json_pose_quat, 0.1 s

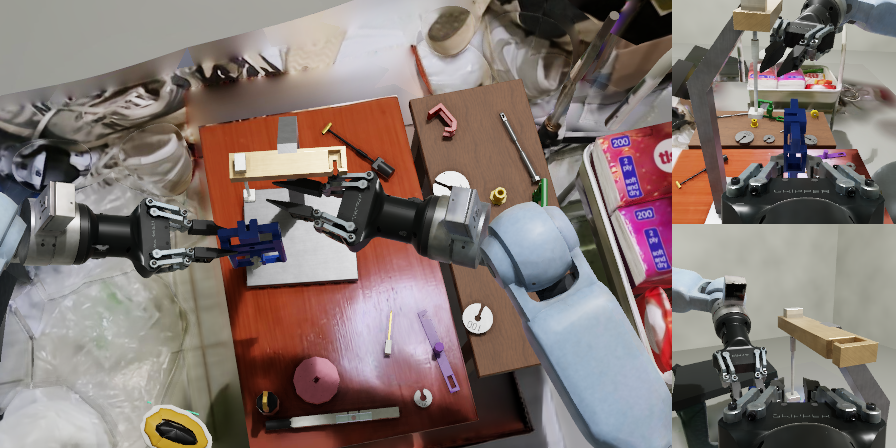R 463 27 349, 39 90 -17, 92 -40 0, 20. L 434 97 275, -3 -88 -48, -100 0 6, 24. Camera 108 6 1352, 30 -4 -95, -13 -99 0
{"right": {"position": [0.463, 0.027, 0.349], "rotation": [0.353, -0.640, -0.420, -0.538], "gripper": 0.020}, "left": {"position": [0.434, 0.097, 0.275], "rotation": [0.377, 0.618, -0.600, 0.341], "gripper": 0.024}}

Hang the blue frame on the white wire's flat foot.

{"right": {"position": [0.463, 0.027, 0.350]}, "left": {"position": [0.440, 0.094, 0.281], "rotation": [0.367, 0.597, -0.624, 0.345], "gripper": 0.000}}
